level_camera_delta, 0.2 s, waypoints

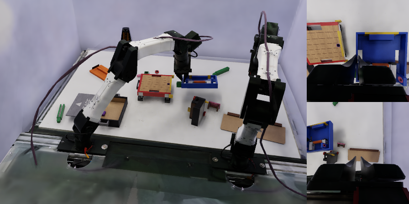R 411 631 930, 17 77 61, 96 1 -28, 14. L 143 746 1089, 16 87 47, 98 -10 -14, 6. Camera 863, 0 63 77, 100 0 0

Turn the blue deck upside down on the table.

R494507484492502503501 L527500551535496506494
